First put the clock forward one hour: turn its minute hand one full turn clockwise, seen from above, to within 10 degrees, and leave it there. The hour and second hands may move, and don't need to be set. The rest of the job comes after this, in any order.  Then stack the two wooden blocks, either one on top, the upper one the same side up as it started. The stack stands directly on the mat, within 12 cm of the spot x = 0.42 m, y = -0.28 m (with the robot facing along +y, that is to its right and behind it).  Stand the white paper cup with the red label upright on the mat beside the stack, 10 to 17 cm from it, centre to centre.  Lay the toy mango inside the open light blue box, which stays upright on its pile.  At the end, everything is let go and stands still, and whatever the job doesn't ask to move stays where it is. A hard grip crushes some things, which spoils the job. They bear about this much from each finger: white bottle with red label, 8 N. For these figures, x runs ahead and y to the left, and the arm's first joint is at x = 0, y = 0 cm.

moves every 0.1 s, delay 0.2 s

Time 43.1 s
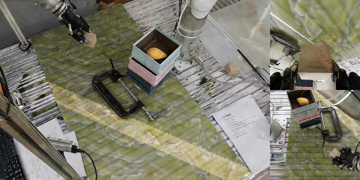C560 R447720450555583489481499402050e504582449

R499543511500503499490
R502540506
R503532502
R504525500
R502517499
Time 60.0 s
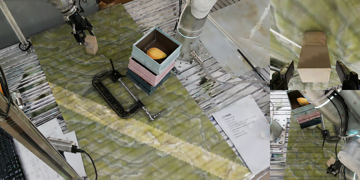C560 R443734460537592488468500405074e509577452

R500494500
R500488500
R500472499
R499460497
R500452490501497504500
R503451484501493505500
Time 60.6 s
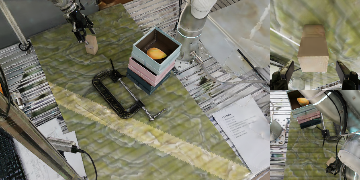C560 R445728460539591488468501405074e513574453

R516452469500484507518
R524455461500477509518
R534456449500473510518
R538459446500472510506
R541460447498472510500
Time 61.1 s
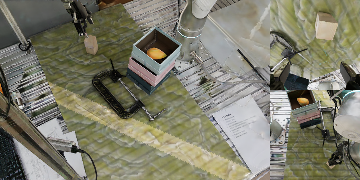C560 R448708452530595496487500401085e532564455

R541461449497472511500
R540460452497473511500
R541460452497474510500
R540460453496473510500
R540459454494472510500
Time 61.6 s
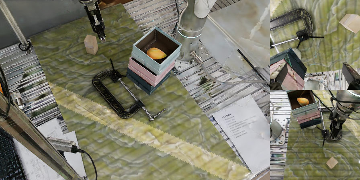C560 R465688428512599504534499406091e564556468

R543464454493472510500
R545469453492472509500
R549481452492472508500
R551489452491473507500
R555497454491473506500
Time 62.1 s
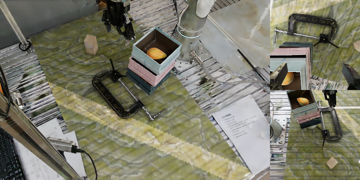C560 R487669402495600492577499436091e588561487

R555500456491474505500
R557502458491474504500
R557502459490474503500
R558505460490474502500
R558509462490474501500e490505515
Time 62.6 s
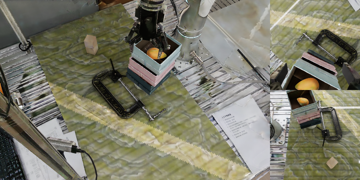C560 R513667379494596471598500479091e594568502

R559519465490473499500e483500507
R557526468491474497500
R556534473492475496500
R554538475492475495500
R555541476493475495500
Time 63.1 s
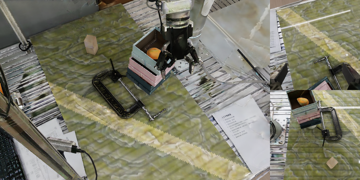C560 R542673358513588454596500527091e585568506

R554542476493476494500
R555541477494475493500
R553540477495475492500
R552536474495476491500
R551535474496477491500
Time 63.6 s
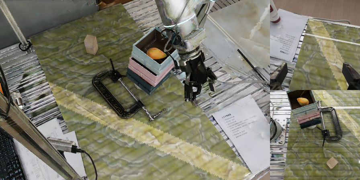C560 R567689347540578452575502566091e568560489

R550535474497477490500
R551535474498476490500
R550536474498476490500
R553536474498476490500
R554537476500475490500e486542405
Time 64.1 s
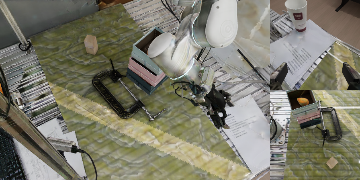C560 R599707337573564474533501594091e559560440

R558537477500474489500e488552409
R559533477500476489500
R558534479501477490500
R553528485500481492500
R549525489499486494500
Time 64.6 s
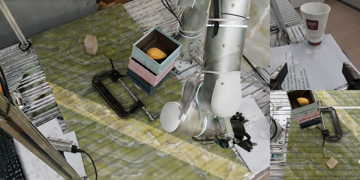C560 R626724330587549510490499599091e556580399

R541519497499492497500
R537517502500496498500
R527510504e505509493
R518507505
R509502503
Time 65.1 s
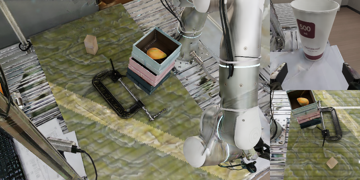C560 R646734328587542524473500596091e561596382

R503501501
hold
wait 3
R506501502
R511502503
R519503507
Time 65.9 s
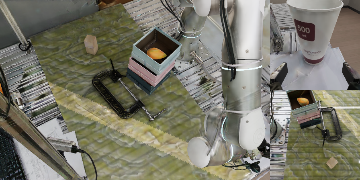C560 R649735328587542524473500596091e562597381

R524503510
R526502512
R526501511
R524500510
R524499509
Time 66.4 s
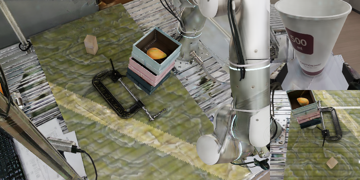C560 R657737330587542524473500596091e565597381

R519499507
R515498506
R507499503500500501491
R502499502500500501491
R500498501500500500491
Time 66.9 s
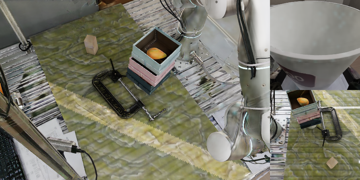C560 R668737334587542525473500596091e569597381

hold
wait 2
R500494500
R500489500
R500483499
R500480499
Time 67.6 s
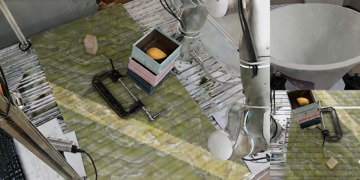C560 R668736334587542525473500596082e570596382

R499479499
R499479500
R499480500
R499480500
R499478500
